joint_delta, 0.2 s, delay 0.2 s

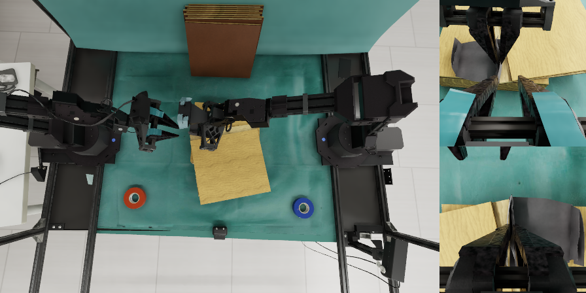R joints -4 23 0 8 41 -4, 9 67 91, -7 44 -89, 99 -4 -9, 3. L joints 6 -29 63 68 -9 -70, -2 140 157, -8 -86 -51, -99 2 12, 23. Camera -162 16 794, 17 -2 -98, 0 -100 2

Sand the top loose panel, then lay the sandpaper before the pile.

R509330671452483597497 L196563382293830349513
